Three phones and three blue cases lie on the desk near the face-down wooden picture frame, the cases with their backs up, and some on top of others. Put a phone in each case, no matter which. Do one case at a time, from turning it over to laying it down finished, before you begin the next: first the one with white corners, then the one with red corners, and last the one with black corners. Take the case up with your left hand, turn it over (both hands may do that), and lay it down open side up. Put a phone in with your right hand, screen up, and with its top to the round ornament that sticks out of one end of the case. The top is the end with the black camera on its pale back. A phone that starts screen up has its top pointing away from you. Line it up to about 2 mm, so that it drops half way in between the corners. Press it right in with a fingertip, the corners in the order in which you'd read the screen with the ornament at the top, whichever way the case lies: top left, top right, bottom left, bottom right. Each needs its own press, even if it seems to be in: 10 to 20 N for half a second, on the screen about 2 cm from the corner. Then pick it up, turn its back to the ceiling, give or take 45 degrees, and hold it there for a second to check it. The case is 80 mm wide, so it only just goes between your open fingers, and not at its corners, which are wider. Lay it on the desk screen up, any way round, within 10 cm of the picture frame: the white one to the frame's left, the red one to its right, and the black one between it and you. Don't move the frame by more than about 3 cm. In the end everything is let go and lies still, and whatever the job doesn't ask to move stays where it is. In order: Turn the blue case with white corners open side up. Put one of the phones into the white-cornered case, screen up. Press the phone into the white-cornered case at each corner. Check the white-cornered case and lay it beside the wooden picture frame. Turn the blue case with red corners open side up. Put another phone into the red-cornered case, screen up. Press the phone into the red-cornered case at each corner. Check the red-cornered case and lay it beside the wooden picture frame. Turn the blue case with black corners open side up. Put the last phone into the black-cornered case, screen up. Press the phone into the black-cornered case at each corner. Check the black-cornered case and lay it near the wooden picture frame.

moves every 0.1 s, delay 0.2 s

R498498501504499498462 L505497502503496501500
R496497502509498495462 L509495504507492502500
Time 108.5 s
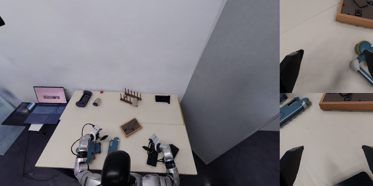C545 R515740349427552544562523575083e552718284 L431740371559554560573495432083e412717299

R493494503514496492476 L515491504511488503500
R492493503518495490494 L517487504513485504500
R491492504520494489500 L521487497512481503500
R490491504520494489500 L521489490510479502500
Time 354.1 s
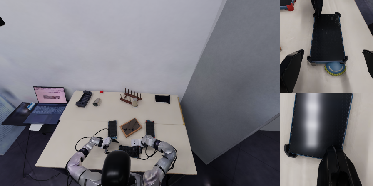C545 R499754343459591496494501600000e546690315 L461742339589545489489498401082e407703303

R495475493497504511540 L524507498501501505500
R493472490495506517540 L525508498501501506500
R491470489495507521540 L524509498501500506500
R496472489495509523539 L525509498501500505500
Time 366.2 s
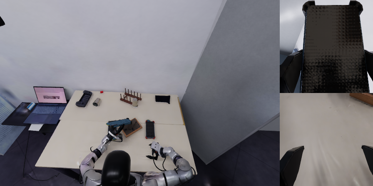C545 R518741335422558525532503595082e562684289 L469710378563462568450547573079e420717307

hold
hold
hold
hold
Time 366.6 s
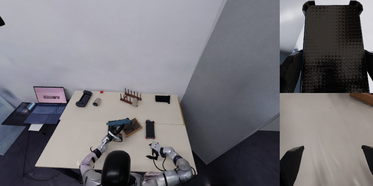C545 R518741335422558525532503595082e562684289 L468710378563462568450547573079e420717307

L500500500486508485490
L500500500472517470490
L499500501462523458490
L499500500459525455490
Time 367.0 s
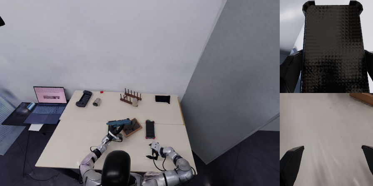C545 R518741335422558525532503595082e562684289 L469710378564462567458557571079e420717307

L499500499459526454490
L498499500459525454490
L498498500459525454490
L500495499460525453490
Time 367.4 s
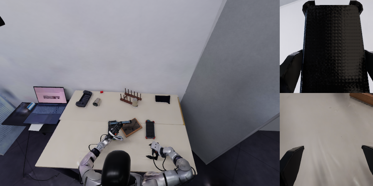C545 R518741335422558525532503595082e562684289 L469711378564464568513592537079e419716307

L499494498460526452490
L498493498461525452490
L499497496471517469490
L500501493482510487490
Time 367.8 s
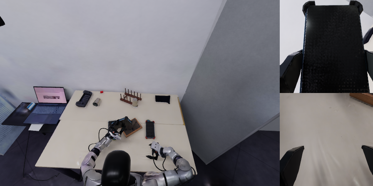C545 R518741335422558525532503595082e562684289 L470712379564466569561576480079e421717307

L507511488485508501490
L512517485484508505490
L513519484482508507490
L514519484481508508490
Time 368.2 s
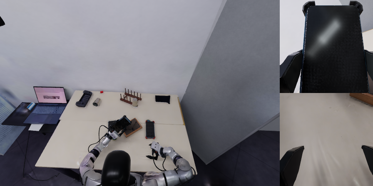C545 R518741335422558525532503595082e562684289 L470715377568476569567559455079e418717305

L513520484481508508490
L514521483481509508490
L513519484481509507490
L513519484481508507490
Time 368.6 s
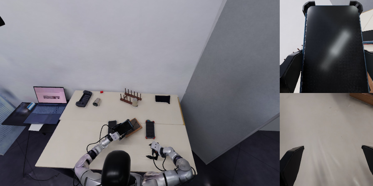C545 R518741335422558525532503595082e562684289 L473723372575501566555555437079e413713303

L512520484481508508490
L512520483481508508490
L512520484481508509490
L512520483481508509490
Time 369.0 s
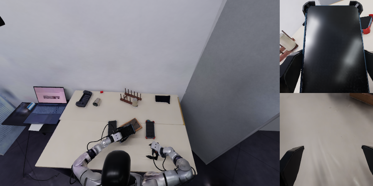C545 R518741335422558525532503595082e562684289 L477730367579524556542546422079e412710305

L511521484481507509490
L512522483481507508490
L513521483480508508490
L512521483480508509490
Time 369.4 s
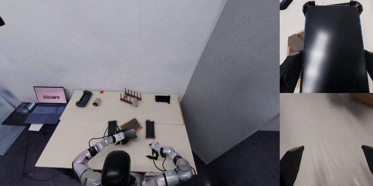C545 R518741335422558525532503595082e562684289 L480738362578546542530532410079e413706308

L510522484481507509490
L509523484481506509490e517502513
L508523486483505508490
L506521490486504506490
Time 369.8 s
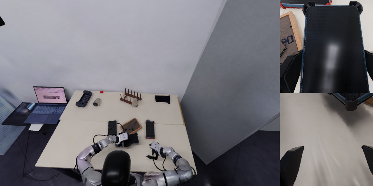C545 R518741335422558525532503595082e562684289 L484745356574564523518514403079e418705313

L503513495492503503490
L502512497496502501490
L502511499
L504510499499502499490
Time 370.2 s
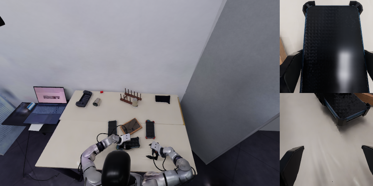C545 R518741335422558525532503595082e562684289 L485752353569572510514500401079e423706316

L504509498
L504505498
L504505498
L504506498
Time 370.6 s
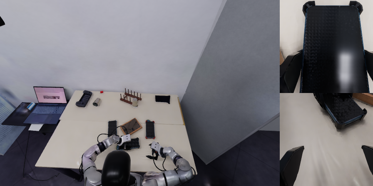C545 R518741335422558525532503595082e562684289 L485756353568573509514500401079e424708316

L505508498
L504507498
L504504498
L503502498
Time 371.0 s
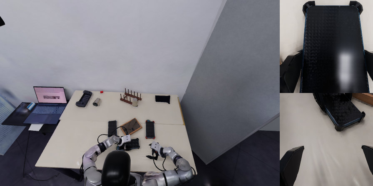C545 R518741335422558525532503595082e562684289 L485758353568573509513500401079e425709316

L503502497
L503502497
L503502497
L503502497
